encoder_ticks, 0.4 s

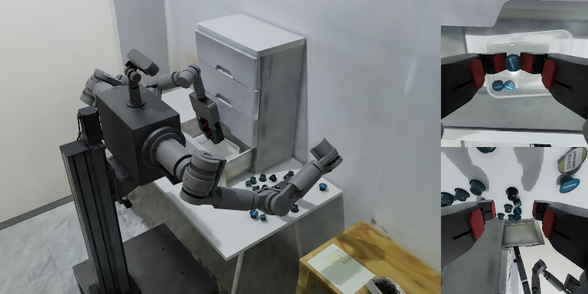R joints 156 -76 67 47 70 -99 -72, 516 -227 71, 0 66 -75, -100 2 1, 106. L joints -141 -84 147 -99 -35 113 -66, 525 260 84, 25 1 -97, -2 -100 -2, 3. Camera -550 -1267 1316, 49 67 -56, 81 -59 0
3819,1179,2811,2584,2839,926,1234,106,448,1088,3720,923,1652,3333,1295,3

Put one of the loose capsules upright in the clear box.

3773,1173,2810,2599,2828,955,1223,106,479,1072,3708,963,1691,3309,1330,0
